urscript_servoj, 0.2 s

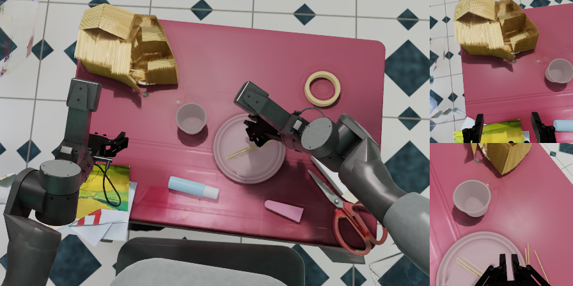R joints 32 32 -69 -69 26 19 17, 447 -62 60, 34 51 -79, 87 -49 6, 8. L joints 20 17 9 -119 -25 61 16, 369 221 170, 57 -7 -82, -13 -99 0, 70. Camera 93 -13 1279, 24 2 -97, 7 -100 0
servoj([0.5570, 0.5568, -1.2128, -1.2122, 0.4488, 0.3389, 0.3005]) # right
rq_move(226) # right
servoj([0.3412, 0.3040, 0.1649, -2.0855, -0.4369, 1.0724, 0.2746]) # left
rq_move(2) # left

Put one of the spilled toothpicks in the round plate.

servoj([0.7332, 0.4594, -1.3012, -1.0140, 0.3784, 0.4332, 0.5007]) # right
rq_move(228) # right
rq_move(0) # left
